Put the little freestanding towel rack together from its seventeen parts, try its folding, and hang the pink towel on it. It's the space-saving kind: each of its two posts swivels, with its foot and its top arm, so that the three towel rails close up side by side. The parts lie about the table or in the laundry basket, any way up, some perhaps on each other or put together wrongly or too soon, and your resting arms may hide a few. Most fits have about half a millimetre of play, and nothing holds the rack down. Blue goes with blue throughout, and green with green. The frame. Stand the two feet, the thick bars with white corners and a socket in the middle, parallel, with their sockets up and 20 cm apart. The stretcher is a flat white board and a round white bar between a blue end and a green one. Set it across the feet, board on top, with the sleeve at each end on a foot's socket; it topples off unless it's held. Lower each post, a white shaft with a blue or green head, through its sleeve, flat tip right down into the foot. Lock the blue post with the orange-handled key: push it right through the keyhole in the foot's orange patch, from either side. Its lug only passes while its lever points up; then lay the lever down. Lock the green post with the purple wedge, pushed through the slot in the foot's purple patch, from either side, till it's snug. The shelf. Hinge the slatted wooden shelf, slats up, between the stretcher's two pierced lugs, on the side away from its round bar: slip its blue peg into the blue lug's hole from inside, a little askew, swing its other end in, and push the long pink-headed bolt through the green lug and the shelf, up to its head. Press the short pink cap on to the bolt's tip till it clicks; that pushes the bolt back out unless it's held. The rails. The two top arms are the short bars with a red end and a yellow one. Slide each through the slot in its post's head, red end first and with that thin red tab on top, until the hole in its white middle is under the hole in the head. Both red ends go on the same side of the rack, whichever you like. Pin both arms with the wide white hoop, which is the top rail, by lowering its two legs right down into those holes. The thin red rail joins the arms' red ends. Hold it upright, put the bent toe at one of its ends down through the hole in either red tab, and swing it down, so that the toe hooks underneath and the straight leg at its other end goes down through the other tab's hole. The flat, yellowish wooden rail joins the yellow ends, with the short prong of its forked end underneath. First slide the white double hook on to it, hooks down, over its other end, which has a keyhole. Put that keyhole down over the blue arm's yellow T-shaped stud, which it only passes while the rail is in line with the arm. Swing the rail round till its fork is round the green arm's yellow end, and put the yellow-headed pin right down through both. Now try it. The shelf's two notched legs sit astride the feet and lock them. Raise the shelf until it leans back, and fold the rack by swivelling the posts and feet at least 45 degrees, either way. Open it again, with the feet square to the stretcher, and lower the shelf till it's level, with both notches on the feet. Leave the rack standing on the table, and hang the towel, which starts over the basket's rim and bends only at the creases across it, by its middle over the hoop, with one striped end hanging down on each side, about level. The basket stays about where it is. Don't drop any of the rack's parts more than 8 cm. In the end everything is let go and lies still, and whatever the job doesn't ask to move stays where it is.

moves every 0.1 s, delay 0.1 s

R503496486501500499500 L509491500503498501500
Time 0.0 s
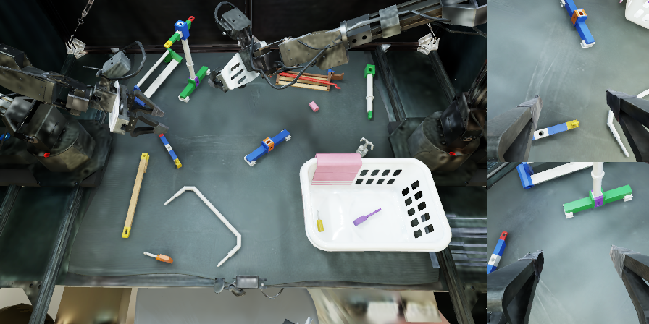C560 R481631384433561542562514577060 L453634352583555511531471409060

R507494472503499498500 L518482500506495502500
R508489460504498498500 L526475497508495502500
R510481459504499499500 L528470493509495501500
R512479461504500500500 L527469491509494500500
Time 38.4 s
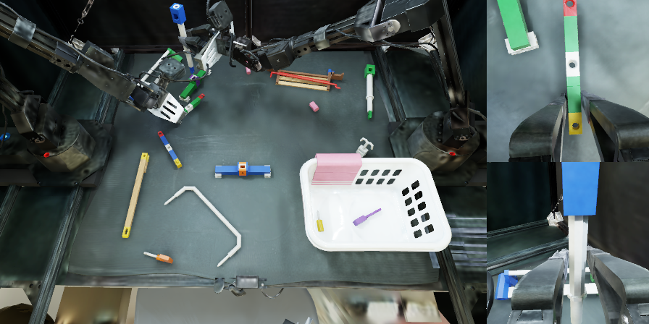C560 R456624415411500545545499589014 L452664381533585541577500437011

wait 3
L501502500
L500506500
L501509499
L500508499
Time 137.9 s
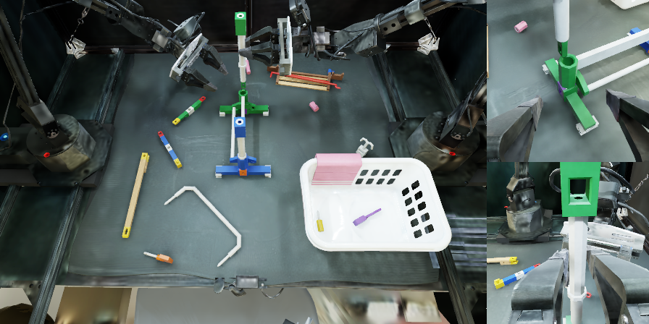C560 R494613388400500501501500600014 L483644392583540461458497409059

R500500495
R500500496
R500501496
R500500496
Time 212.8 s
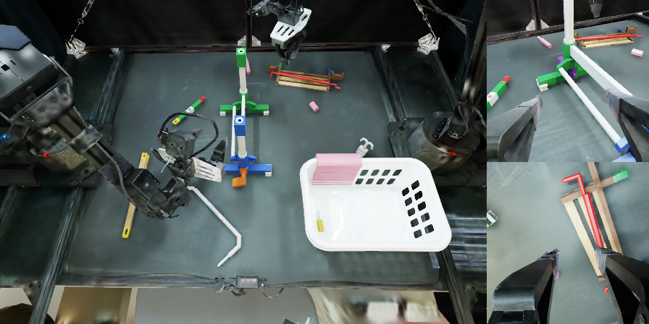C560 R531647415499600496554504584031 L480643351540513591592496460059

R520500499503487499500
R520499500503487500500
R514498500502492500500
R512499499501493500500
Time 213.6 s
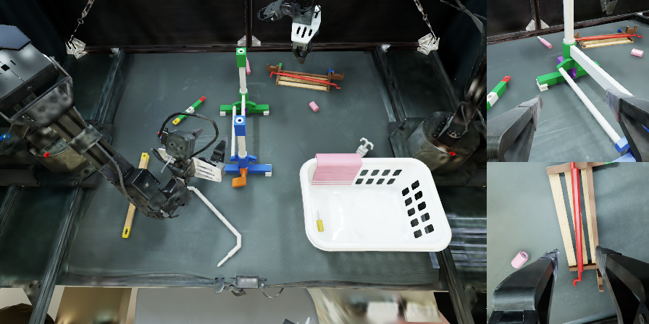C560 R540646416499600501533499594031 L480643351540513591592496460059

R511500498501493500500
R510501498501495500500
R506501498
R503501497
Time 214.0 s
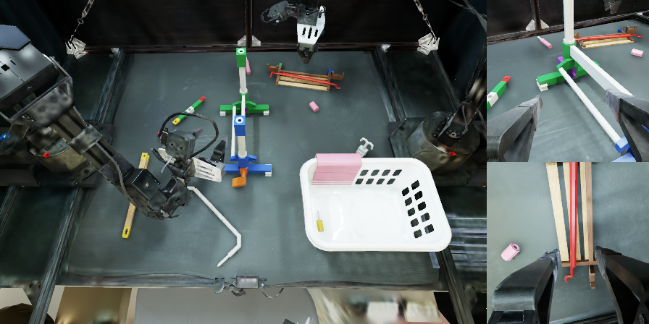C560 R542646416499600503527497596031 L480643351540513591592496460059

R503501498
R503500498
R502500498
R502501498
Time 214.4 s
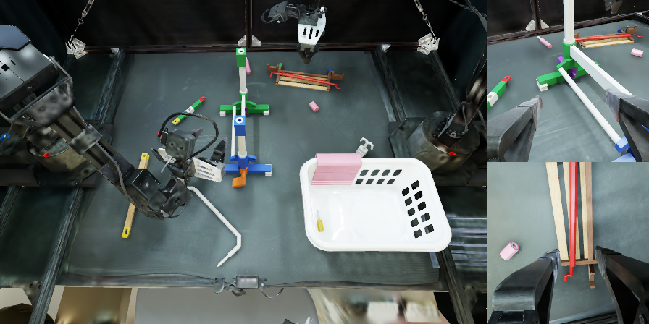C560 R543646416500600503526497596031 L480643351540513591592496460059

hold
hold
hold
hold
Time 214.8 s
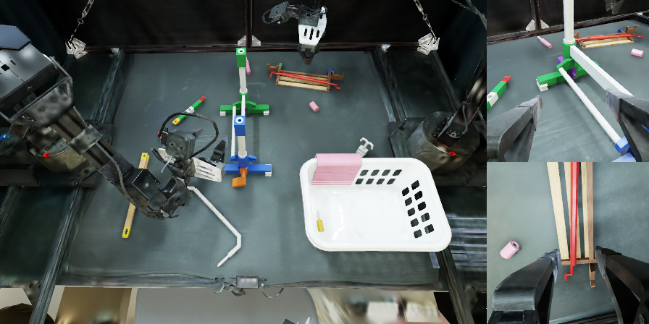C560 R543647416500600503526497596031 L480643351540513591592496460059

R500515501499500499491
R501527501499501499491
R501533502499501498494
R502532501
R502528501
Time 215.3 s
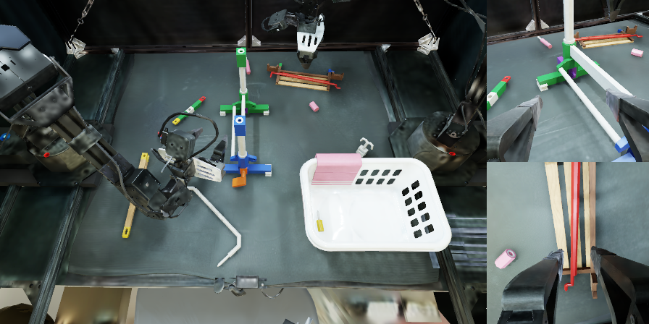C560 R543653416500600503526497597023 L480643351540513591592496460059

R503525501
R503521501498502498500
R503518501498502498500
R503514500
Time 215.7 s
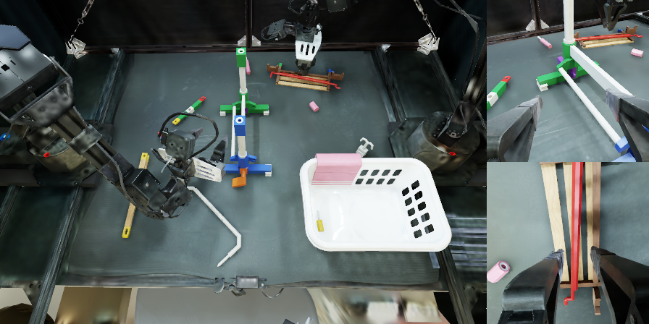C560 R543659416500600503526497597023 L480643351540513591592496460059

R503512500
R502513499
R502514500
R502515500
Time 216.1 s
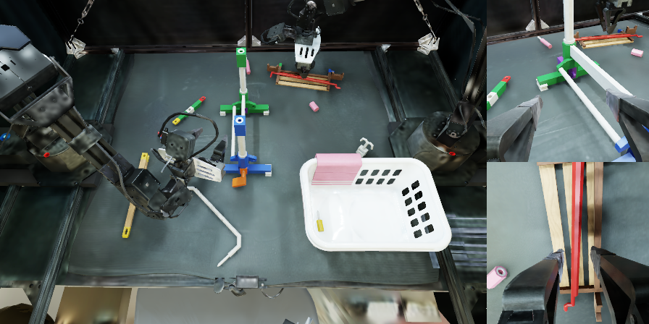C560 R543662416501600502526497597023 L480643351540513591592496460059

R502513499
R502510499
R503508499
R502506499
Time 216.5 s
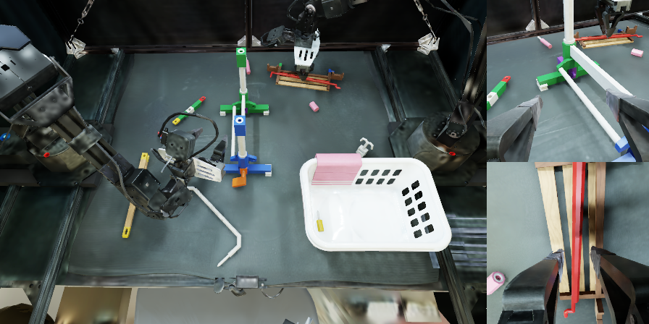C560 R543664416501600502526498597023 L480643351540513591592496460059

R503507499
R503506500
R502505500
R501503500
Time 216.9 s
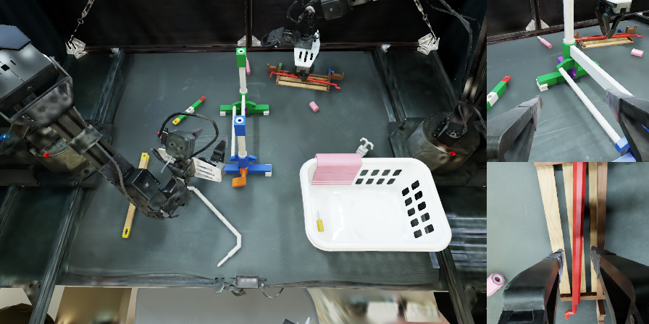C560 R543665416501600502527498596023 L480643351540513591592496460059

hold
hold
hold
hold
R500500500500500500478
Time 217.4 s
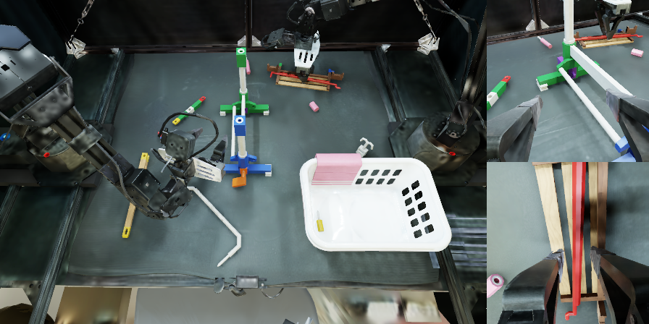C560 R544665416502600501527498596023 L480643351540513591592496460059

R500500500500500500478
R500500500500500500491
R500500500500500500493
R500500500500500500493
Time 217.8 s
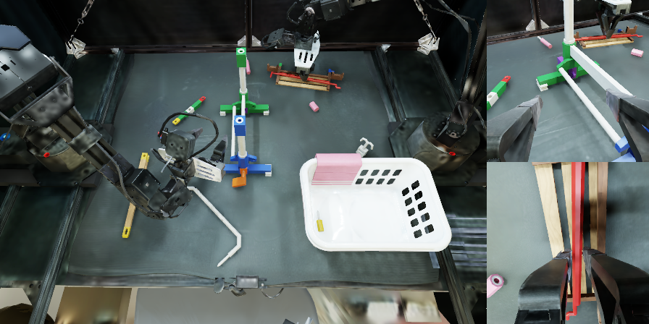C560 R544666416502600501527498596008 L480643351540513591592496460059

R500500500500500500493
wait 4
R500488500
R499476501
R499460501
R497448504502500502493
R511458507502503503493
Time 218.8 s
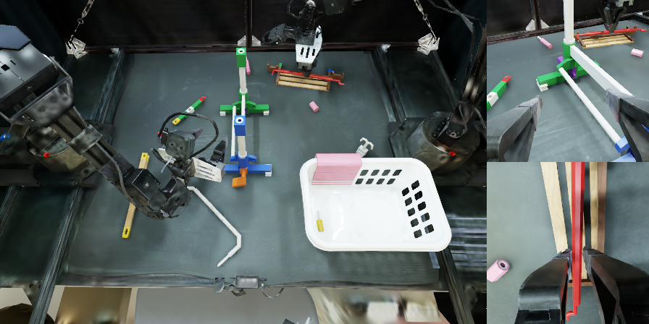C560 R545659415504600500528499596008 L480643351540513591592496460059

R526474509501507502493
R533485510500508502493
R537493506499508501493
R539498502499508501493
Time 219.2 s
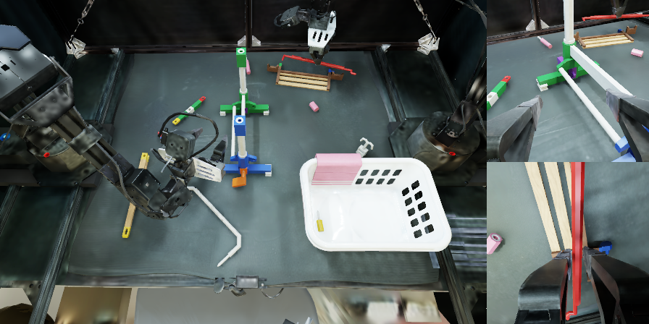C560 R553652418503600499536500593008 L480643351540513591592496460059

R538499502500508501493
R538500501500509501493
R539502500500509501493
R538502500500509501493
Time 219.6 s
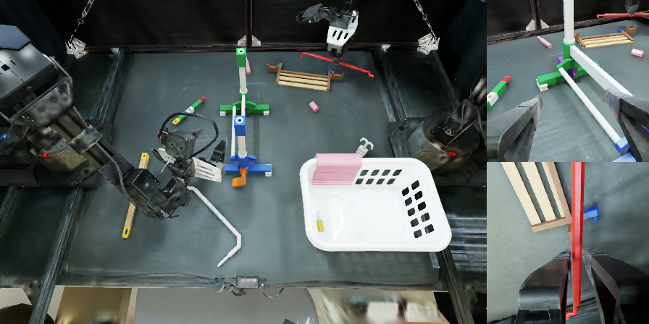C560 R567653419503600498547501589008 L480643351540513591592496460059

R538503499500509501493
R539504499500509501493
R538504499501509501493
R538505498501509501493
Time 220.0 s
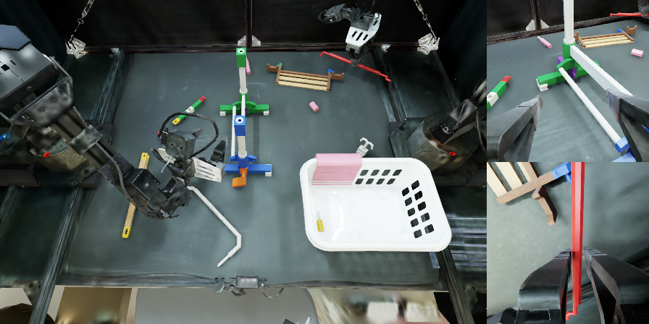C560 R581655419502600497557501582008 L480643351540513591592496460059

R537506498502509501493
R534506498502508501493
R524503499502506501493
R516508499501504501493
